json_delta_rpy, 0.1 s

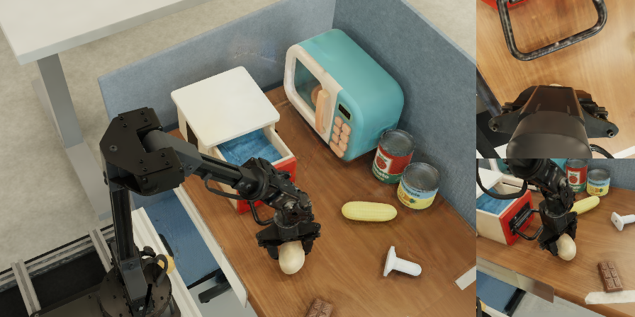R 251 -16 32, 7 -2 -100, 95 -30 8, 38. Camera -56 -434 893, 29 56 -78, 89 -46 0

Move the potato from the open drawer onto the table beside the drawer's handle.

{"arm": {"grip": 1.00}}
